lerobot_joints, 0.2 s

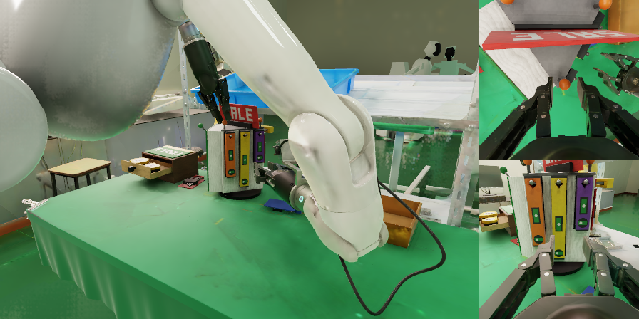R joints 34 -49 -58 34 16 -86 -67, 359 -139 142, 66 75 -1, 75 -66 1, 37. L joints -141 65 95 -79 63 77 -132, 395 16 261, 5 -40 -92, -19 -90 38, 33. Camera -435 -534 422, 82 49 -28, 51 -86 0
{"right_j1.pos": 33.9, "right_j2.pos": -48.6, "right_j3.pos": -58.5, "right_j4.pos": 33.9, "right_j5.pos": 15.8, "right_j6.pos": -85.9, "right_j7.pos": -67.3, "right_grip.pos": 39, "left_j1.pos": -140.8, "left_j2.pos": 65.4, "left_j3.pos": 95.2, "left_j4.pos": -78.5, "left_j5.pos": 63.3, "left_j6.pos": 77.4, "left_j7.pos": -132.0, "left_grip.pos": 34}

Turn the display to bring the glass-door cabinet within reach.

{"right_j1.pos": 33.9, "right_j2.pos": -48.6, "right_j3.pos": -58.5, "right_j4.pos": 33.9, "right_j5.pos": 15.8, "right_j6.pos": -85.9, "right_j7.pos": -67.3, "right_grip.pos": 40, "left_j1.pos": -139.8, "left_j2.pos": 65.7, "left_j3.pos": 95.5, "left_j4.pos": -78.9, "left_j5.pos": 63.9, "left_j6.pos": 76.5, "left_j7.pos": -132.2, "left_grip.pos": 33}
